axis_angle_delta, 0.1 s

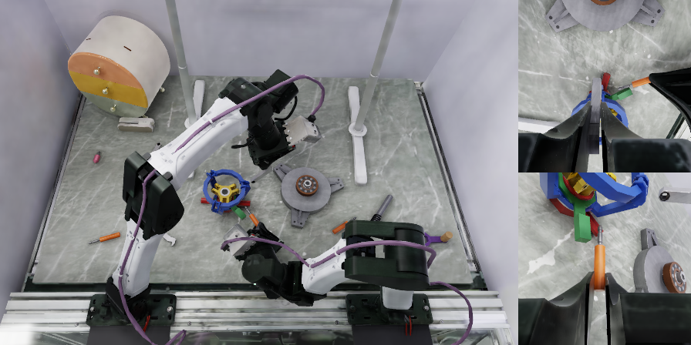R 192 11 53, 90 35 -26, 43 -64 64, 11. L 306 -6 184, 5 -36 -93, -98 -19 2, 9. Camera -175 42 954, 51 -4 -86, -1 -100 4

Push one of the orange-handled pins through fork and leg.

right position: 0.4 1.2 1.5; rotation: 0.99 -0.14 -0.07 5.6; gripper: 0.0
left position: 0.0 0.0 0.0; gripper: 0.0
